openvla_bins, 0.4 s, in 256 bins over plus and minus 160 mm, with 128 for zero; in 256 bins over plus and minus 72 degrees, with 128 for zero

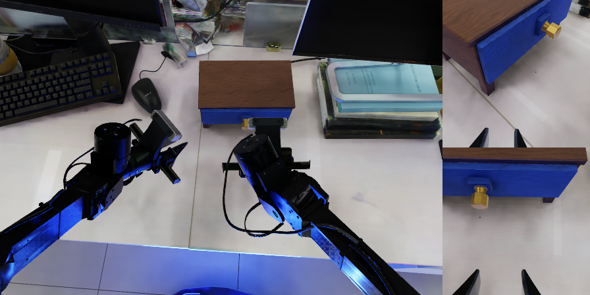R 89 12 693, 2 -33 94, 100 -2 -2, 34. L -95 -12 735, 67 -32 67, 63 72 -30, 20. Camera 769, 0 -37 -93

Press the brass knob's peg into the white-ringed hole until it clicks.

done
